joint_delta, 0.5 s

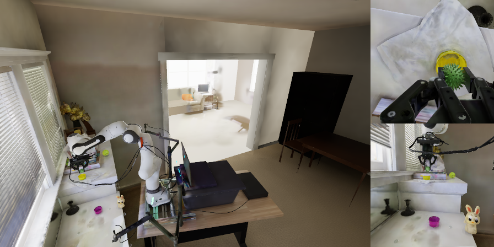R joints -31 7 21 -108 -4 116 56, 587 -122 91, 2 -2 -100, 90 43 1, 33. Camera -70 1235 1011, -16 -91 -37, -98 18 0

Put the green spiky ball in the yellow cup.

R499563495567486478481501
